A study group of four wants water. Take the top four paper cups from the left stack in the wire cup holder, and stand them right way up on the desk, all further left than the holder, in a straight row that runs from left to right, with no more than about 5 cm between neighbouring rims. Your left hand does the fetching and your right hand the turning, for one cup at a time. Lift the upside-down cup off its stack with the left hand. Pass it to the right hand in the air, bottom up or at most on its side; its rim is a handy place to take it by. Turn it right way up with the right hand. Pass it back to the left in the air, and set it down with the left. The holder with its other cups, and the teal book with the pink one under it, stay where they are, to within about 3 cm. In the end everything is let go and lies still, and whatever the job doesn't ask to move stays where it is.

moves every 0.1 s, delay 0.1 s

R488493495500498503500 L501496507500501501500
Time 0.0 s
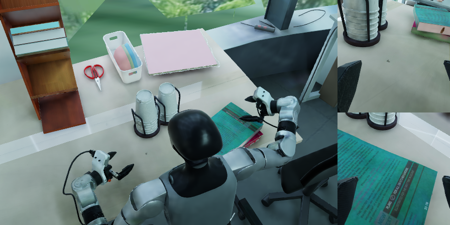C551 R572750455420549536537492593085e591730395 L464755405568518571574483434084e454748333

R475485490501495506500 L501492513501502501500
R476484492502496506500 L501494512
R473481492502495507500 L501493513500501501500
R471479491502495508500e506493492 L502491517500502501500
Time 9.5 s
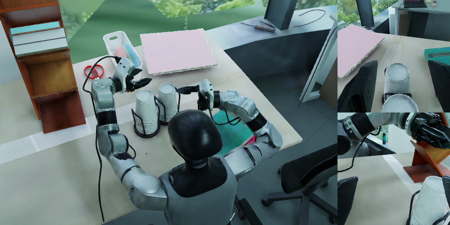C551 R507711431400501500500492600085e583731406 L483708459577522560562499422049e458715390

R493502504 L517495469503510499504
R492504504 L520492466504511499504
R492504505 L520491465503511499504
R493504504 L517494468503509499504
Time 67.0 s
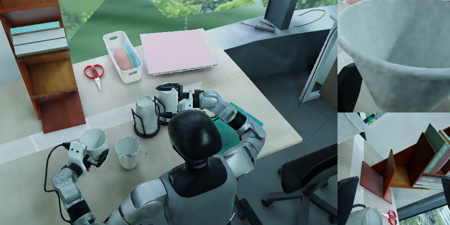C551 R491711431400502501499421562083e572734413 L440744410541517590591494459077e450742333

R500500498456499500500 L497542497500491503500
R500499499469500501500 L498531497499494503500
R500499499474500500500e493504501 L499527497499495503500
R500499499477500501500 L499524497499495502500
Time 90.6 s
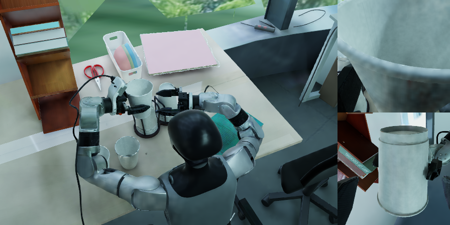C551 R491712431400501501499486401083e571733414 L479711430587523543547484413076e443719372

L480508489503493501500
R499498499 L476512488503490501500
L468517484503487501500
L480508489503492501500
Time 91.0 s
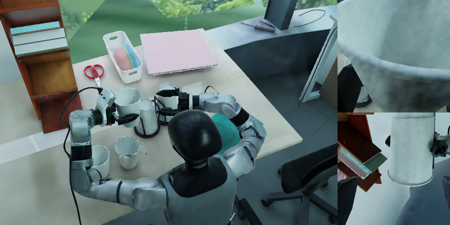C551 R491712432400502501499485401083e572732414 L470716426581524553557486419076e440722363

R500498498485500501500 L479506489504491501500
R500499498469500501500 L475510487503489501500
R500499498458499501500 L467516483503486501500
R500498497469498501500e500497501 L478506489504491501500
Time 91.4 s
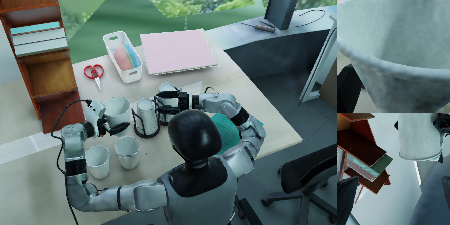C551 R491712432400501502497459409083e572732414 L461722422573524563567486427076e440725353

R500497497469498501500e500497501 L477503489505491502500
R500499498464499500500 L472506487504489502500
R499498498456499501500 L465513483502486502500
R499498497468498501500 L475505488503490503500
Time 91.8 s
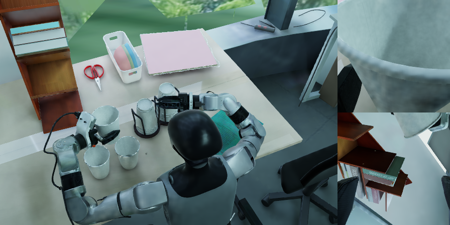C551 R491712432400502502497426432083e572732414 L452726417565523572576488436076e440727345

R499498497467499501500 L472503488503489503500
R500500498463499500500 L467506486502488503500
R500499498456499501500 L460511482501485503500
R499499497468498501500 L471507487502489503500
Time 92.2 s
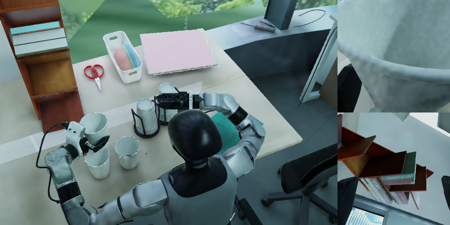C551 R491712432400502502498405468083e572732414 L442728413554521581584491447076e442729339

R499499497468499501500 L471506486502490503500
R499499497463499501500 L468506484501489502500
R500499497456499501500 L460509480500486502500
R499499497468498500500 L471506485500490502500
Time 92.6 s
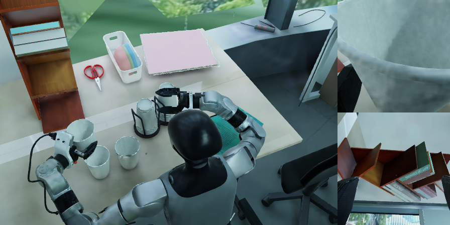C551 R491711432400501502499400509083e572734413 L432730408543520588590493458076e443730335

R499500497467498500500 L471509485500489502500
R499500497462499500500 L469514483500487502500
R499499496455499501500 L463518480499485502500
R500500497453499500500 L468525483500485502500
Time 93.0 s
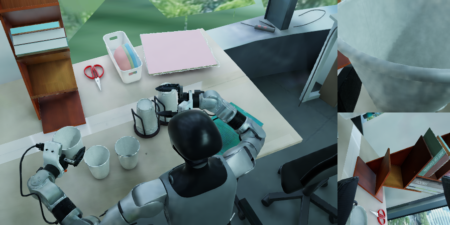C551 R491711432400502502500413550083e572734413 L421733403530518594596494471076e445733333

R500500497452499500500 L474534486499485502500
R500500498452499500500 L480541488499485502500
R500499498454499501500 L486542492498486503500
R500499497455499500500 L492544495498488503500
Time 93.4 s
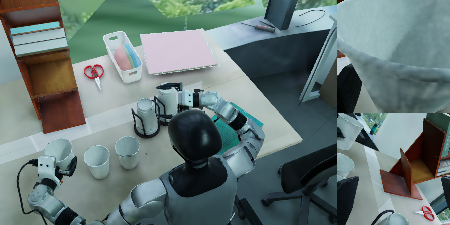C551 R491712432400502501500448585083e571735413 L415743400516516597599495485076e447738332

R500499497457499500500 L497544497498490502500
R500500497468499500500e489504503 L500534497497493502500
R500501498483499500500e492505501 L500530496497494502500
R500499499494500500500 L500527497497495502500
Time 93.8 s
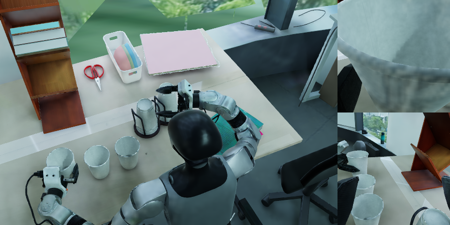C551 R491712431400501500500491600083e569735414 L413755400503516599600496498076e452745332

L501527497497496502500
L501523498497496502500
L501519498497497502500
L501516498497498501500
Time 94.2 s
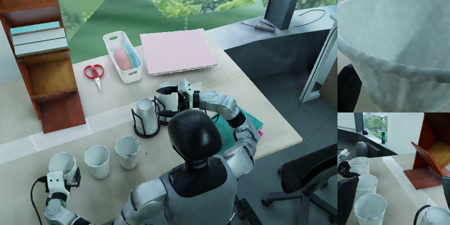C551 R491712431400502501501493600083e568736414 L413762400497516599600497504076e455748332

L501515497497499501500
L502515497498499500500
L503515498498499500500
L503514498497499501500
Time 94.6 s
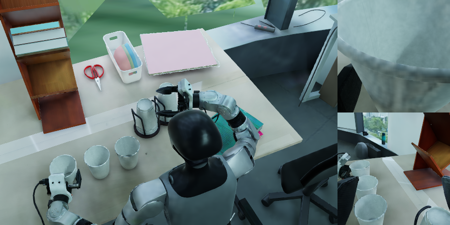C551 R491711431400502501501493600083e568736415 L413765400494515599600497506076e456749333

L502511498497499501500
L502508498
L503507498
L503506498
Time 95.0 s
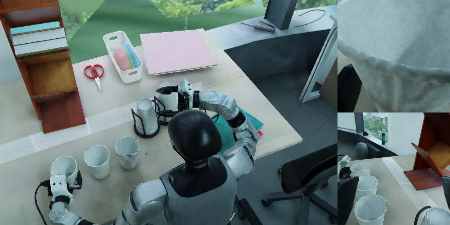C551 R491711431400502501501493600083e568736415 L412767400492515599600497508076e456750333

L503506498
L503506498497501501500
L503506498497501501500
L503506498497501500500
L503505498
L503505498
L503506498497502500500
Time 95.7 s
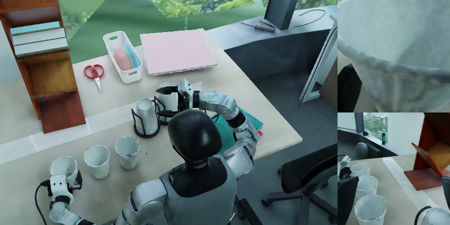C551 R491711431400502501501493600083e568736415 L412767400492516598600497508076e456750334

L503505498498502501500
L503505498497501501500
L503505497497501501500
R503500500 L504504496497501501514
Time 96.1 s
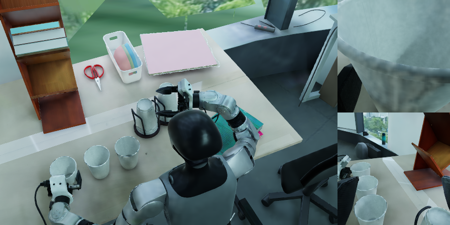C551 R491711431400501501501493600083e568736414 L412767400492516598600497509076e456750333

R506500500 L504505494497502501509
R508501500 L505502480497502501506
R508502501 L505499466
R507501500 L505495462
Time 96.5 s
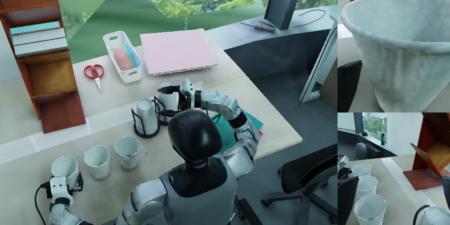C551 R493711431400501501501492600083e569736414 L413768396492518598600498509084e457750331

R507501500 L503479471500501503500
R507501500 L502468477500502505500
R506502501 L502464481500502506500
R506502501 L505462495500504506500
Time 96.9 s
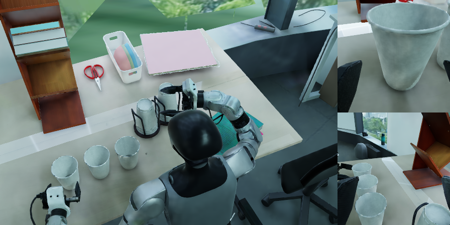C551 R495711431400501501501492600083e571736413 L413759385492517598600502508084e459745323

R506502500 L508462507499505505500
R507502500 L510462515498507505500
R505501500 L507476510498504503500
R505501501 L513487514498506502500
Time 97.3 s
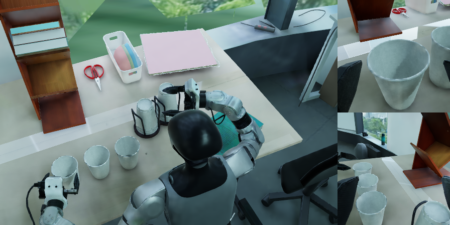C551 R496711431400501501501492600083e572736412 L415748388497516599600508502084e457741320

R505502501 L520493521497509500500
R506502501 L527494528497513500500
R505502501 L522498521497510500500
R505502500 L523503521497510499500
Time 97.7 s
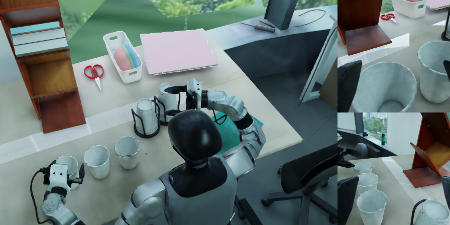C551 R498711431400501501501492600083e573736412 L422743397509517598599510490084e454740323

R505502500 L526504524496511498500
R506502501 L530504530496514498500
R505502501 L524507521496510498500
R505502501 L523508521496510498500
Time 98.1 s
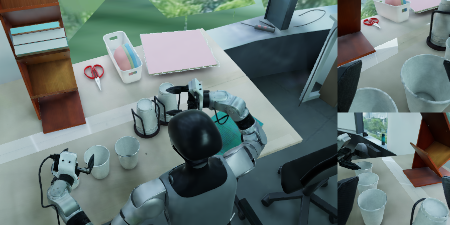C551 R499711431400501501501492600083e574736411 L430742406522518596597509477084e451740328

R506502501 L526508523496511498500
R507502501 L530506529496513498500
R505502501 L523509520496510499500
R505502500 L523509520495510499500
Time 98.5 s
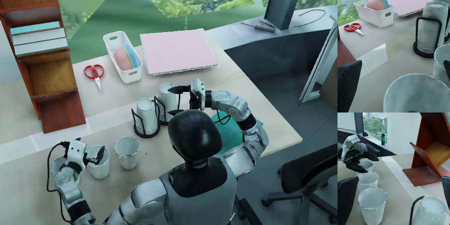C551 R501711431400501501501492600083e575736410 L439742415535518592593507464084e448740334

R505502500 L524510522495511499500
R506502500 L527510528495512499500
R505502500 L520512519495509499500
R505502500 L521514519494509499500
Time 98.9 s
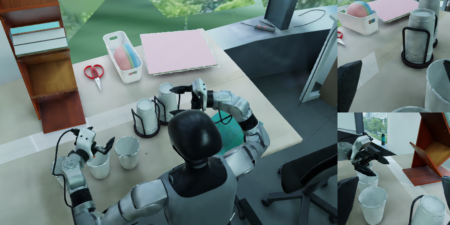C551 R502711431400500501501492600083e576736409 L447741425546517587588505452084e446740344

R505502501 L523512522495511499500
R506502501 L528510529496513499500
R505502501 L520512520495509500500
R505502501 L520514519494509500500
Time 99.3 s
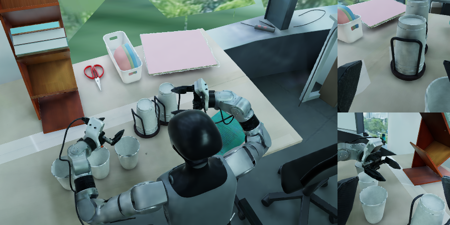C551 R504711431400500501501492600083e577736409 L456741434557518580581503441084e445740354

R506502501 L523511522495511500500
R506503501 L527509527496513500500
R505502501 L520511520496510501500
R504502501 L516512516496508501500
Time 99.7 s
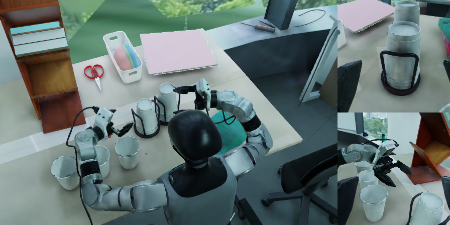C551 R505711431400500501501492600083e578736408 L464742442568518571573500431084e447739365

R504502501 L515510515497507501500
R504503501 L515507515497507501500
R504502501 L512507512497506501500
R503502501 L509507509498505501500
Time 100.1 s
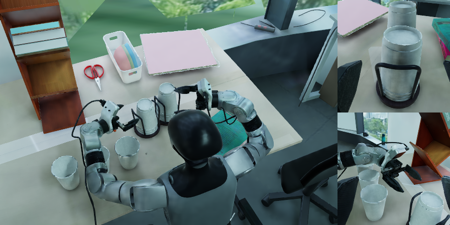C551 R506710431400500501501492600083e578736408 L469742447573519566567498426084e450738373

R503502501 L508507507499504501500
R503503501 L508506506499504502500
R503503502 L508504505499504502500
R502503502 L508503505499504502500
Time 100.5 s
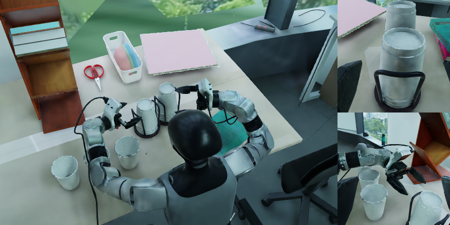C551 R507710431400500501501492600083e579736407 L471743450575519563564498424084e452736377

R502503502 L508504505499504501500
R502503502 L506504504499503502500
R502503502 L504504502499502502500
R502503502 L503504500
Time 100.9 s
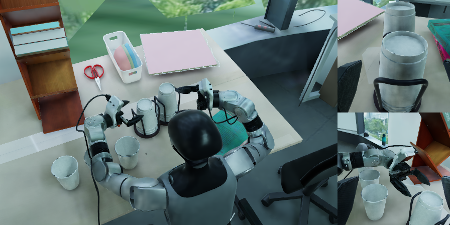C551 R507710431400500501501492600083e579736407 L472744451577519562563497422084e453735380

R502503502 L504503499
R502503502 L504502499
R501503502 L504502499
R501503502 L503503499
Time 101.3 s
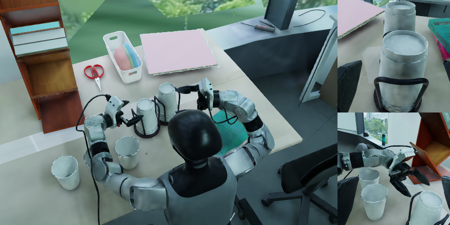C551 R507710431400500501501492600083e579736407 L472744451577519561563497422084e453735380

R501503502 L503503499
R501503501 L503503499
R501503501 L503503499
R501503501 L503503499
R501503501 L503503499
R501503501 L503503499
R501503501 L503502500
R501503501 L503501500
R501502501
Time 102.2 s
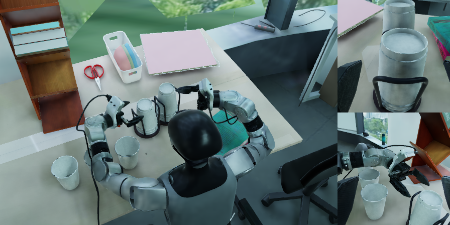C551 R507711431400500501501492600083e579736407 L473744451577520561562498422084e453735380

R501502501
R501502501
R501502501
R501502501
R501502501
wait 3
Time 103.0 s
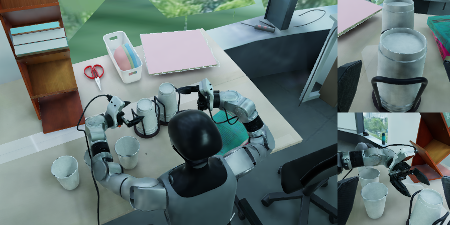C551 R507711431400501501501493600083e579736407 L473744451577521560562498422084e454735380

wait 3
L507501506
L514503511
L516505512
L511506510
L508505509
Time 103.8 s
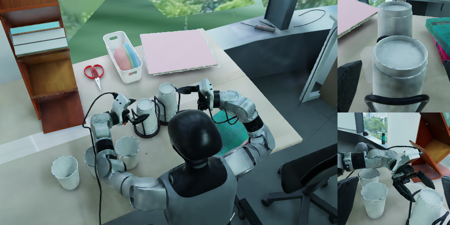C551 R507711431400501501501493600083e579736407 L479745454578520559561498420084e456735383

L507504508
L505504506
L505504505
L505503505
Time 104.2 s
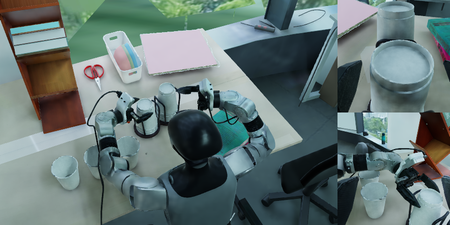C551 R507711431400501501501493600083e579736407 L481745456578520559561498421084e458735384

L505503506
L503503504
L501503502
L499503501
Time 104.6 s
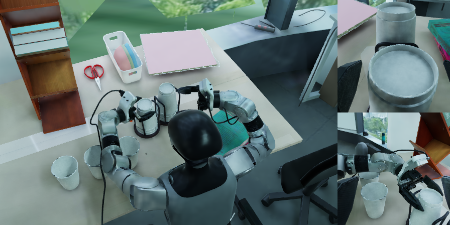C551 R507711431400501501501493600083e579736407 L483746458578520559561498421084e459735386

L500502501
L499502500
hold
hold
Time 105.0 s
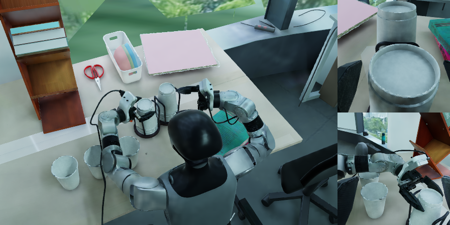C551 R507711431400501501501493600083e579736407 L483746458578521560561498421084e460735386

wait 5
L499504501
L499506502
L498506502
L500502501
hold
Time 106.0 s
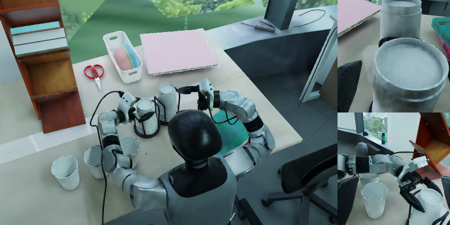C551 R507711431400501501501493600083e579736407 L482748459577521561563498422084e460734386

L502499500
L502499500
L502499500
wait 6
L500500500500500500492
L500501500500500500492
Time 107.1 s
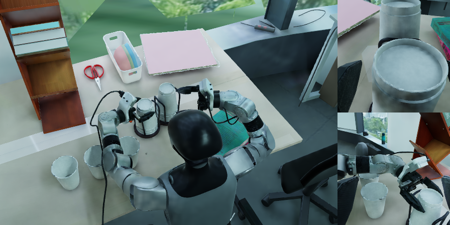C551 R507711431400501501501493600083e579736407 L482748459577521560562498422081e460734387

L500501500500500500484
L500500500499500500484
L499500500499500500484
L499500500499500500484
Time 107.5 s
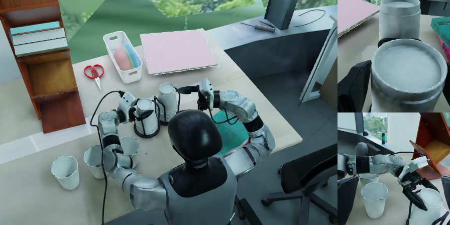C551 R507711431400501501501493600083e579736407 L483748459577521560562498421063e460734387

L499500500500500500484
L499501500500499500492
L499501500500499500492
L500501500500500500492
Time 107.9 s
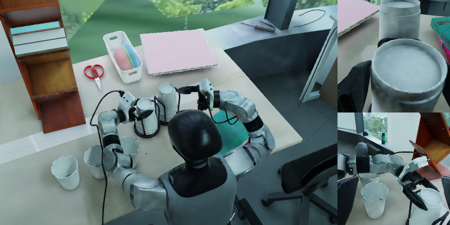C551 R507711431400501501501493600083e579736407 L483747459578521560561498421063e460734387

L498502499
L498502500
hold
hold
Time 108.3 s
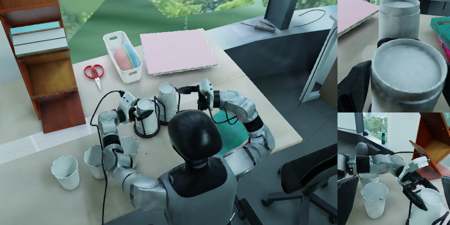C551 R507711431400501501501493600083e579736407 L483748459577521560562498421063e460734387

hold
hold
L499489500
L499478500
L500465499
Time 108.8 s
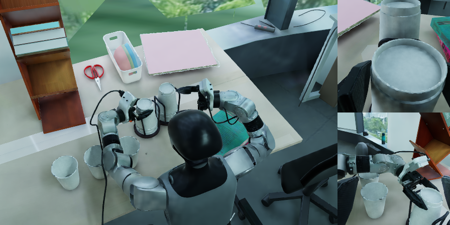C551 R507711431400501501501493600083e579736407 L482746459577522560561498421063e459733387

L501458500
L501455500
L501455500
L499456499
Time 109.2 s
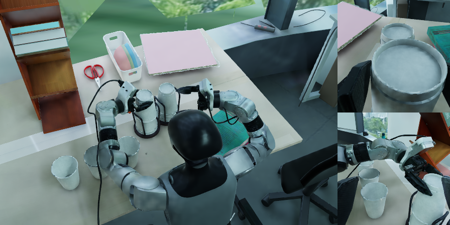C551 R507711431400501501501493600083e579736407 L483732459577523559561499421063e457728387

L499460499
L499465499
L500468499
R496500502 L503476491500502497490
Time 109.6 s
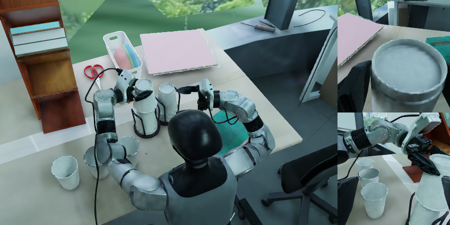C551 R507711431400501501501493600083e579736407 L483720459577523560561500421063e456722388

R492501503 L507485482501504497490
R490502504 L515487471503508498490
R491503504 L520485466504510499490
R492502504 L522483463504511499490
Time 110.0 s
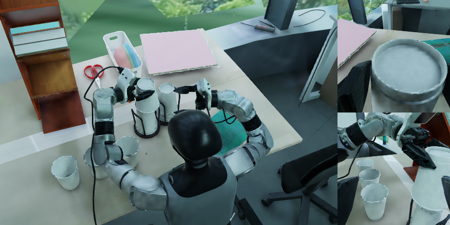C551 R505711432400501500500493600083e578736408 L487715451581522554555501416063e453722386

R494501503 L516487473503508498490
R494501503 L515488473503508498490
R493501503 L515488470503509498490
R492501503 L516487466503509499490
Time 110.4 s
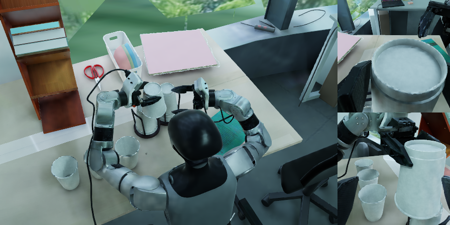C551 R503712433400501500500493600083e576736409 L493711441587520545545504411063e451724383

R494501502 L513489473502507499490
R488500499 L508492483501504498490
R483498496 L503496491
R480499495 L500497495500501498490
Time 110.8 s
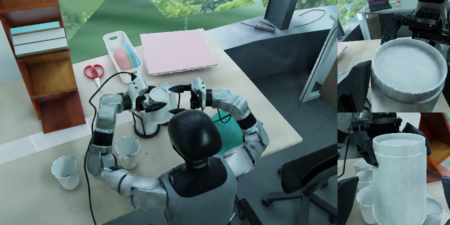C551 R500711433400500501501493600083e574736411 L497708434590519539539506408063e449724381

R483501494 L499498496
R485501495 L498498497
R488500495 L499498497
R489500496 L498498497
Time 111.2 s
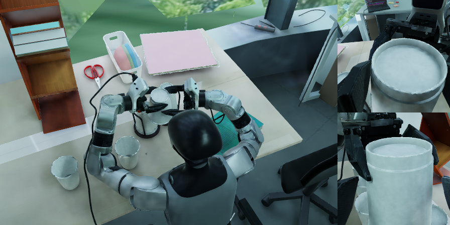C551 R495711432400501501501493600083e571736413 L498708433590519538537507408063e449724381

R490499496 L498498497500500498490
R490499496 L498499498
R491499496 L498499498
R493499497 L498499498
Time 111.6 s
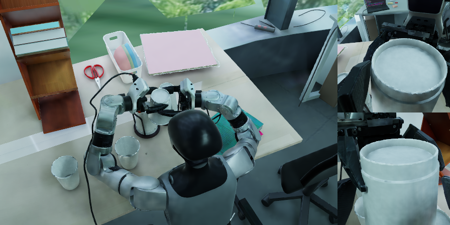C551 R492712431400502501501493600083e569736414 L498707432591519538537507407063e449724380

R496499497 L497500499
R497498498 L497500500
R498498498 L497500500
R498498498 L497500500
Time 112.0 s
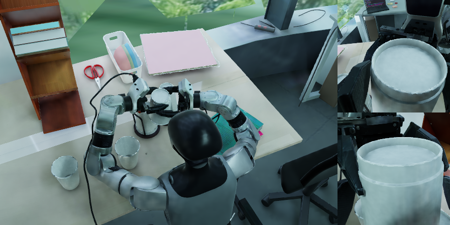C551 R492712431400502501501493600083e568736414 L498707432591519538537507407063e449725380

R498498498 L497500500
R498498498 L497500500
R498498498 L497500500
R498498498 L497500500
R498498498 L497500500
R499498498 L498500500
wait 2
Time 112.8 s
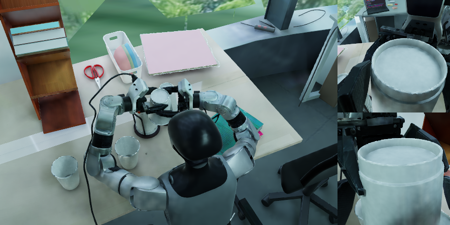C551 R491711431400501500500493600083e568736414 L498707432591518538537506407063e449725380

hold
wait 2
R500500500500500500494
R500500500500500500494
R500500500500500500488
